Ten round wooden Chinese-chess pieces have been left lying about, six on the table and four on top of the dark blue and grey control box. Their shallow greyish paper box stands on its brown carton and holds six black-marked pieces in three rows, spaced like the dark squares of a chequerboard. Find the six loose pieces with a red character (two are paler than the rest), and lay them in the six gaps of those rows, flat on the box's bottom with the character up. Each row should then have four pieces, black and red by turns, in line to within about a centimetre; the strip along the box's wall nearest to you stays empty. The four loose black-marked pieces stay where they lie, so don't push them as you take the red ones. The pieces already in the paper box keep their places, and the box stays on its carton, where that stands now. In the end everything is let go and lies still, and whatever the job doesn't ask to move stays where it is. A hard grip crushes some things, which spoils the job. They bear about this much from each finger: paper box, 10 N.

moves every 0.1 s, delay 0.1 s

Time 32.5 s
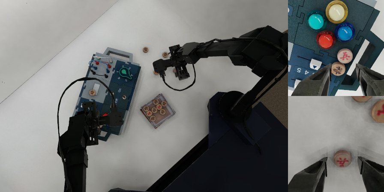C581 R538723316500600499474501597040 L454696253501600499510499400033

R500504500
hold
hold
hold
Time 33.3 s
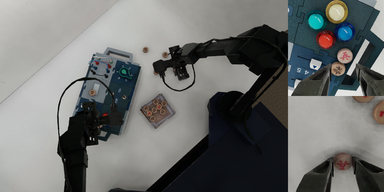C581 R538724316500600500474500597024 L453696253501600499510499400033

R500500500500500500495
R500500500500500500495
R500486500500500500505
R500473501
R495466489501496500500
R490467477501492501500
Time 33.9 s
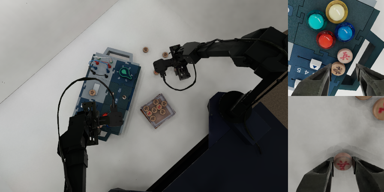C581 R539718315501600499474501596024 L453696253501600499510499400033

R486474466501490501500
R486480463501491501500
R487484463501492501500
R487486463501492501500
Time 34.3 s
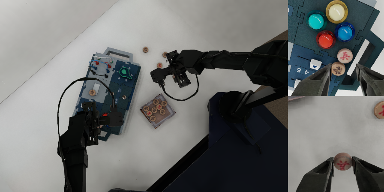C581 R534711302501600500463501593024 L453696253501600499510499400033

R486487463500493501500
R487489463500493500500
R486490463500493501500
R487492462500492501500
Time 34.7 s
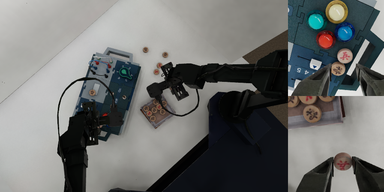C581 R530708289501600500455501589024 L453696253501600499510499400033

R488493465500493501500
R491495476500495501500
R491497480501495501500
R490499483501496501500
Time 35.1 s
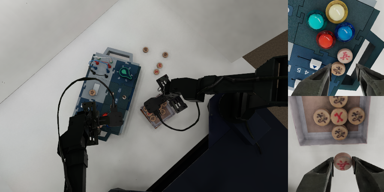C581 R528707279502600500449501586024 L453696253501600499510499400033

R490500483500495501500
R491501486500496501500
R491501490500497502500
R492502494
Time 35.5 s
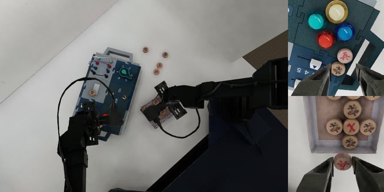C581 R526708274502600500444501583024 L453696253501600499510499400033

R495504497
R497506498
R500507498
R501508498
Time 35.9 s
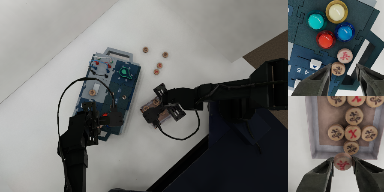C581 R526709273500600500443500582024 L453696253501600499510499400033

R501506498
R500503499
hold
hold
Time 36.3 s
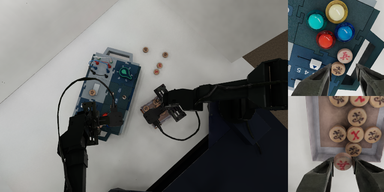C581 R526711272500600500443500582024 L453696253501600499510499400033

hold
R501503496 L501506499500496500507
R502505493 L502511498500493500507
R501505492 L502514498500492500505
R500503495 L502510498500495500500
R500502498 L501509499
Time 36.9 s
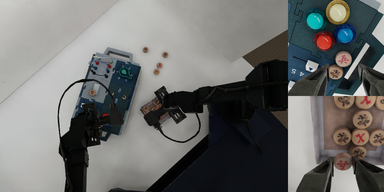C581 R526712270500600500443500582024 L454699252501600499517499402040

R500502499 L501508501
R500502500 L501507501
R499504500 L501507501
R499506500 L501508500
